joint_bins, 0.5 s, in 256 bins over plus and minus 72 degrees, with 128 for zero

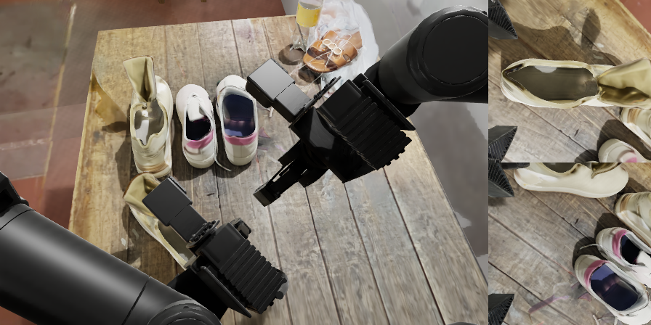R joints 61 -143 -77 -112 -163 48 -58, 393 -28 202, 24 18 -95, 61 -79 0, 108. L joints 67 149 64 -160 170 -74 86, 286 127 136, 27 22 -94, 62 -79 0, 102. Camera 159 77 714, 46 -7 -89, -15 -99 0

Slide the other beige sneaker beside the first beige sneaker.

128 128 128 128 128 128 128 255 133 130 112 130 120 130 114 240
